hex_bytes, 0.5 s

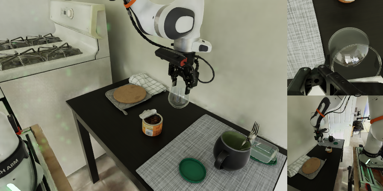R 159 347 607, 3 100 0, -52 2 85, 77. Camera 507, 1 53 85, 100 -1 0

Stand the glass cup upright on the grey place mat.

73848088480A7FF80792E
